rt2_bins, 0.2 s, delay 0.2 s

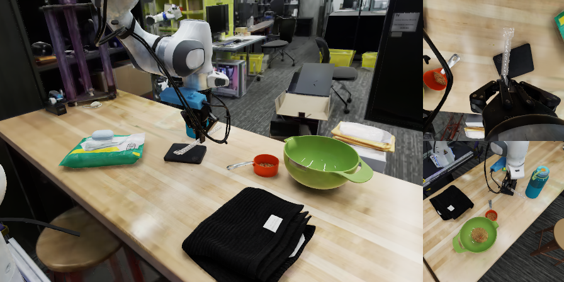R 618 73 60, 1 1 -100, -3 100 1, 11. Camera -8 -452 473, 70 54 -46, 60 -80 -3

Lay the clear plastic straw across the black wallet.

0 127 129 117 128 127 125 254
